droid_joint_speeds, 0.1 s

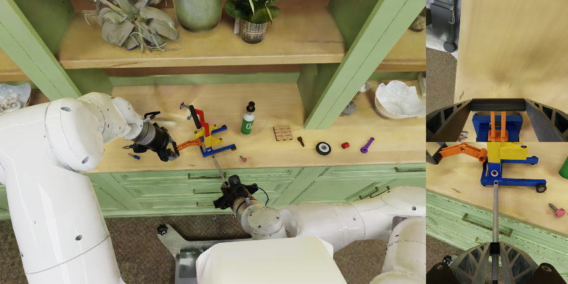R joints -38 -45 -9 -135 89 8 -75, 353 -8 34, 67 24 -70, 35 -94 1, 14. L joints -30 -77 94 -80 72 16 40, 500 177 51, 13 -42 -90, 96 29 0, 60. Camera 85 53 809, 50 -2 -87, -5 -100 0

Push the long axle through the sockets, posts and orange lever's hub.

[-0.15, -0.20, 0.17, 0.12, 0.01, 0.01, -0.13, 1.00, 0.00, 0.00, 0.00, 0.00, 0.00, 0.00, 0.00, 0.79]
